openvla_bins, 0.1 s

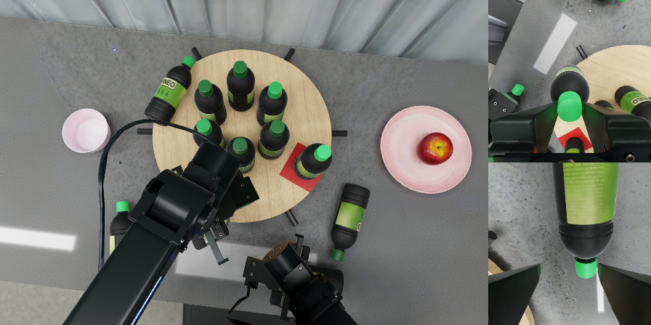R 92 244 732, -9 10 99, -24 96 -12, 58. L -74 100 591, 0 21 98, -44 -88 19, 29. Camera 853, -1 -18 -98

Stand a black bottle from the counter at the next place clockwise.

128 129 128 127 127 127 172 138 123 131 128 121 94 57
